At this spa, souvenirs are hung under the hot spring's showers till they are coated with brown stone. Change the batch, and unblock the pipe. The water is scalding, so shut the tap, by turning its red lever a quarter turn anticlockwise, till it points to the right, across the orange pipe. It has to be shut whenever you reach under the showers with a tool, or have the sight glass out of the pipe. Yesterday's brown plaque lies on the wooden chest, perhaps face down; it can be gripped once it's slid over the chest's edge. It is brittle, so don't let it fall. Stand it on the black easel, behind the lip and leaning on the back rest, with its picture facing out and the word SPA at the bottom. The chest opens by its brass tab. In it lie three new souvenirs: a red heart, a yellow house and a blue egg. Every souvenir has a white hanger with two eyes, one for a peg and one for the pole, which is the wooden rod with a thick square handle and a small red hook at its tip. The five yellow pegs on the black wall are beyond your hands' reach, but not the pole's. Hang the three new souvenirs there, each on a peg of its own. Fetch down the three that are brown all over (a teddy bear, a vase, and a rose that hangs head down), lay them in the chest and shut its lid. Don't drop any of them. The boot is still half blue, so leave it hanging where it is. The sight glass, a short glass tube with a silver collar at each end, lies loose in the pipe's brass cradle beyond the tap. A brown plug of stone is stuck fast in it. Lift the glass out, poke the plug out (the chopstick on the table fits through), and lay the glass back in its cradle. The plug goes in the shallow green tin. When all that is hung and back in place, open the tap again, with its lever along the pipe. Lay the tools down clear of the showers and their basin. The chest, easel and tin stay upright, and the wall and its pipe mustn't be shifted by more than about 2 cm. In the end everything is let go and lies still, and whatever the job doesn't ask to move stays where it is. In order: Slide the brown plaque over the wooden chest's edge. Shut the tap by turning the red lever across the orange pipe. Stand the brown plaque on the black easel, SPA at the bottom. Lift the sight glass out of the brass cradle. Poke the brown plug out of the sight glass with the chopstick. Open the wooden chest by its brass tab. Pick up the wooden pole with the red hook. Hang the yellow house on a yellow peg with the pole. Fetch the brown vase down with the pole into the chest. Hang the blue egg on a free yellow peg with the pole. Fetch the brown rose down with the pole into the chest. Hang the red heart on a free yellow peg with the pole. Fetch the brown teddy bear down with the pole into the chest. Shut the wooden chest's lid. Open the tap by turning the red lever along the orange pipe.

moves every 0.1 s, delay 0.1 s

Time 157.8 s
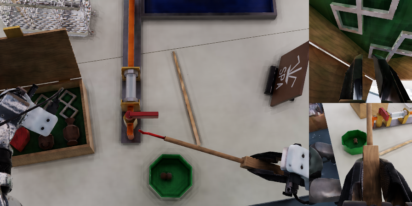C572 R544703283411541522522496597020e584675228 L423724321477589540448523418015e435674257

L498505499
L499503499
L500503499
L499502498
L500502499
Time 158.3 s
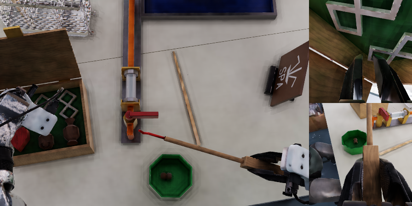C572 R544703283411541522522496597020e584675228 L422725322476589540448523418015e436674258

hold
hold
hold
hold
L500500500500500500484
